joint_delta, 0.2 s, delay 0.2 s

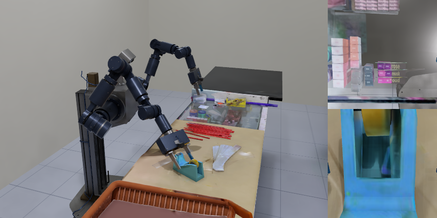R joints 56 110 69 110 29 2 9, 552 -460 55, 58 -43 -69, -59 -81 1, 92. L joints -74 69 59 -92 -146 65 -24, 545 348 179, 34 -5 -94, -14 -99 0, 92. Torso joints 491. Base. Head -1 43. Camera 702 -1731 799, -19 92 -34, 98 20 0

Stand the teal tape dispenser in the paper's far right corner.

R474487506499500468501494 L500500500500500500500501 B500500500 E500500
